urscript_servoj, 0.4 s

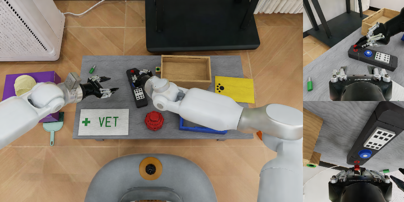R joints -4 64 -64 86 -99 17 -27, 610 78 328, 63 47 -62, -60 80 0, 14. L joints -7 -27 72 -96 -68 14 12, 544 161 349, 48 -57 -67, -77 -64 0, 59. Camera 155 -4 1198, 34 0 -94, -1 -100 0
servoj([-0.0655, 1.1192, -1.1114, 1.4936, -1.7315, 0.2892, -0.4776]) # right
rq_move(219) # right
servoj([-0.1160, -0.4739, 1.2487, -1.6684, -1.1810, 0.2365, 0.2132]) # left
rq_move(106) # left

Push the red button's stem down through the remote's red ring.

servoj([-0.0701, 1.1312, -1.1133, 1.4792, -1.7235, 0.2987, -0.4881]) # right
rq_move(255) # right
rq_move(104) # left
